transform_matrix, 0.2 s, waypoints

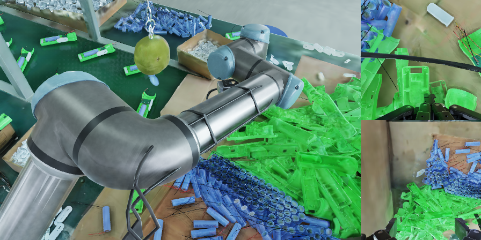R 369 -288 417, 48 -2 -88, -2 100 -3, 87. L 744 59 66, -22 -13 -97, 83 50 -25, 2. Camera 160 -10 773, 57 28 -77, 45 -89 0
right matrix: -0.877 -0.015 0.480 0.369 -0.028 0.999 -0.020 -0.288 -0.480 -0.031 -0.877 0.417; gripper: 0.087
left matrix: -0.516 0.829 -0.217 0.744 0.857 0.499 -0.130 0.059 0.001 -0.253 -0.968 0.066; gripper: 0.002

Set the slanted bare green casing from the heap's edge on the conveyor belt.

left matrix: -0.517 0.829 -0.213 0.744 0.856 0.500 -0.133 0.058 -0.004 -0.251 -0.968 0.094; gripper: 0.000
